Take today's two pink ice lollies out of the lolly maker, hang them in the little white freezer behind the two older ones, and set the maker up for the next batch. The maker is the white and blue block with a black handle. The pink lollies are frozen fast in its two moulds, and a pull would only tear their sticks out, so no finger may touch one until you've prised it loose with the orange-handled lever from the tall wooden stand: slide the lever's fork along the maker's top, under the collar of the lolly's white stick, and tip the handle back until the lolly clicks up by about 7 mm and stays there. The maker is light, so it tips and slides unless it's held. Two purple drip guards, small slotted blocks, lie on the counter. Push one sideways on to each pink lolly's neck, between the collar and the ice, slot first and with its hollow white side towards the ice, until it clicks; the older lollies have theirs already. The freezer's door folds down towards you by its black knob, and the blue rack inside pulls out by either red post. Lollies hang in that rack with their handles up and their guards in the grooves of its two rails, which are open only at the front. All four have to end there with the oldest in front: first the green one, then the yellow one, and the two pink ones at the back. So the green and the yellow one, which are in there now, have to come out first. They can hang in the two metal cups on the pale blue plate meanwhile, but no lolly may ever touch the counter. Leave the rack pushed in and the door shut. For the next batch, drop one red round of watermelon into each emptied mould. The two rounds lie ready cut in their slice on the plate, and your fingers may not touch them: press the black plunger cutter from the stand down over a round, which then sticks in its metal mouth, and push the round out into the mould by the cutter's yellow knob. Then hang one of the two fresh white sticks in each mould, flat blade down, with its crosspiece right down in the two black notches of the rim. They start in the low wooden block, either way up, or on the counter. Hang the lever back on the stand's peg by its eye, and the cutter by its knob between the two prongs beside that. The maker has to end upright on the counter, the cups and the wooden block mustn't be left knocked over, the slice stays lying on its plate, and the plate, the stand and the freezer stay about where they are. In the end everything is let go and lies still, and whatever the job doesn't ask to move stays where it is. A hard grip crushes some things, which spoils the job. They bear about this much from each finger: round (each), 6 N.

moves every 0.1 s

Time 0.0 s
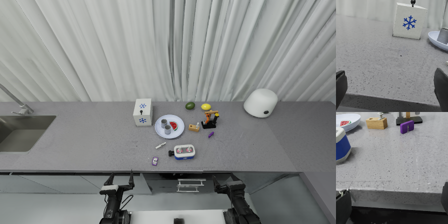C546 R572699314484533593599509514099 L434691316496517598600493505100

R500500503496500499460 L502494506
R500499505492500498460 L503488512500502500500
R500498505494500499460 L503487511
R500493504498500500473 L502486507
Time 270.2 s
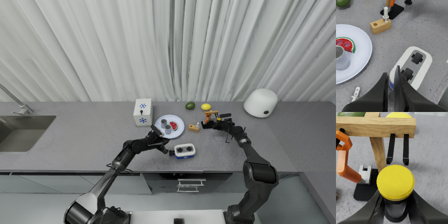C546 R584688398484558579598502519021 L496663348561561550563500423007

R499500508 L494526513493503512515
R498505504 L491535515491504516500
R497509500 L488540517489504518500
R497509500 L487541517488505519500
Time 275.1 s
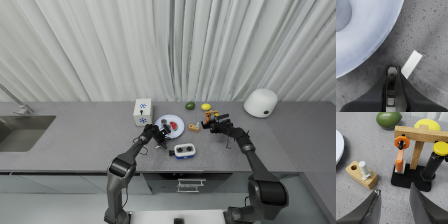C546 R570676383474561575594500533030 L488707368524596518549504413009

R467516504493492498500 L500500499
R472518513493493497500
R477519519494495497500
R482519520495496497500
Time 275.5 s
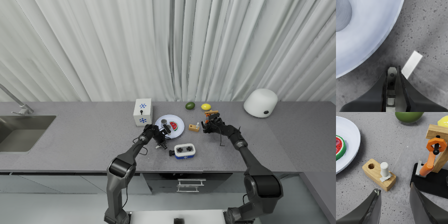C546 R560679386469566569591500541030 L488707368524595518549504413009

R485517518495497498500
R490513514497497498500
R492511512497498498500
R493510510498498498500
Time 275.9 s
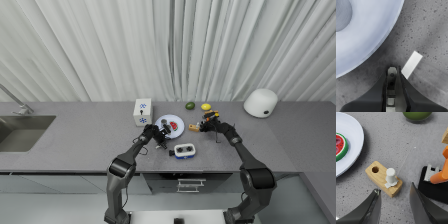C546 R556682389468568566590501544030 L488707369524595518549504413009

R494509510
R495508509
R495508509499499498500
R495507509
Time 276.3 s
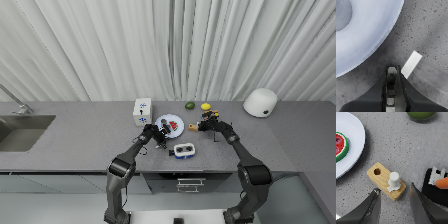C546 R554684391467569564589501545030 L489707368524595518550504413009

R495507509
R497505507
R500504506
R501502505
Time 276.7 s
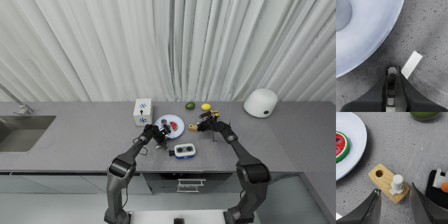C546 R552685392467570564589501546030 L489707368524595518550504413009

R502502505
R502502505
R502502505
R501501504
R501500503
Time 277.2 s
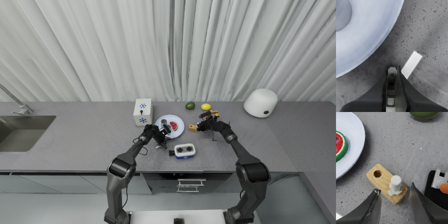C546 R553686393467570563589500546030 L489707368524595518550504413009

hold
hold
hold
hold
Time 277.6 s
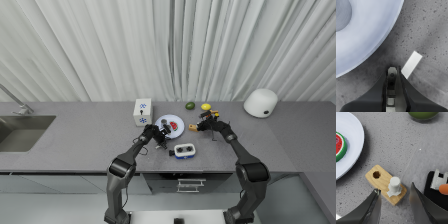C546 R553686394468570564589500545030 L489707368524595518550504413009

hold
R498504504499500499500 L500491500
R496509509 L500481500501501501492
R495512511 L499473500506506504492
R495512511 L498466504512511507492
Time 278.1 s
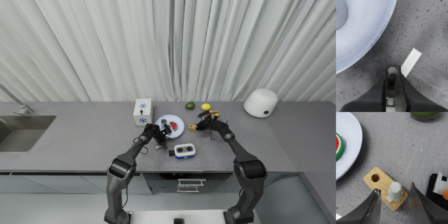C546 R551689396468571563589499545030 L489704367522596517547505412009

R496510510 L496466507516515509492
R496508510 L496468508517518511492
R497505506 L495470509518518512492
R499501503 L495471509518518513492
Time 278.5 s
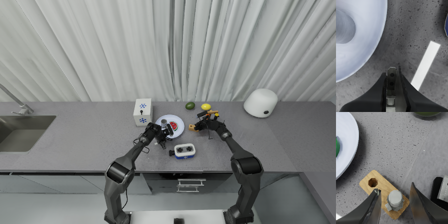C546 R550693399469571563589499545030 L488696367515595527529522407009

R500498501 L494471510518518513492
R500496500 L495472511518518513492
R500496500 L495472512518518514492
R500497500 L495472512519518514492
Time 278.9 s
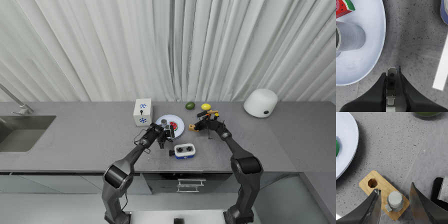C546 R550693399469571563589499545030 L488690368509592537507537407009

R500497500501500500470 L494472512519518515492
R500497500501500500470 L494472513519518516492
R500497499501499500485 L494473513518518517492
R500498499501499500488 L494473513518518517492
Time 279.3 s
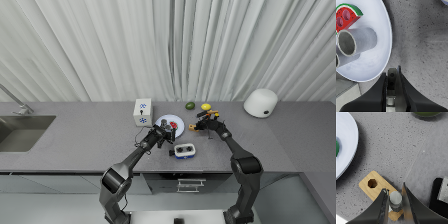C546 R550693399469571563589499546013 L487684368503587548482548414009

R500498499501500500488 L494473513517517518492
R500498499500500500488 L495473514517517518492
L495474514517517519492
L494474513517517519492
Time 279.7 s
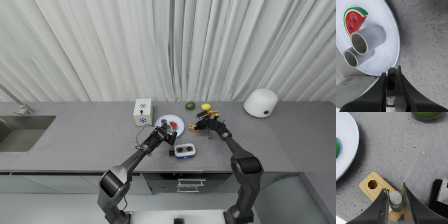C546 R550692399468570564589498546012 L486679369498582558458552425009

L494474513517517520492
L494474514517517520492
L495474514516517521492
L495475515516517522492
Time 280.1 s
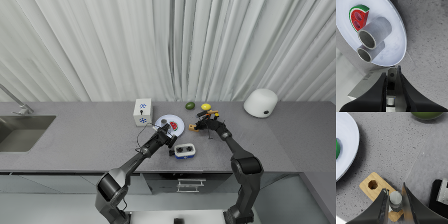C546 R550692399468570564589499546012 L485675370495574567437549440009

L495475514515516522492
L495476514515516523492
L495476514515516523492
L496477514515516524492
